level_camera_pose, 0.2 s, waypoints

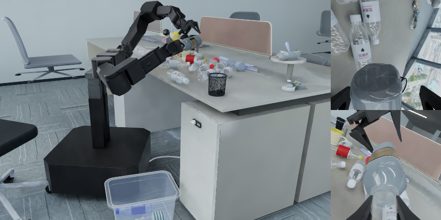R 87 238 1679, 55 -3 84, 75 -42 -51, 26. L 176 207 1837, 64 64 -43, 50 -77 -40, 79. Camera 1189, 0 34 94, 100 0 0
R522560670555497584575458449026 L544552709564564457550423460079

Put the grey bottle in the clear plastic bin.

R508561659557506582576459450016 L541549713564564456550423460080
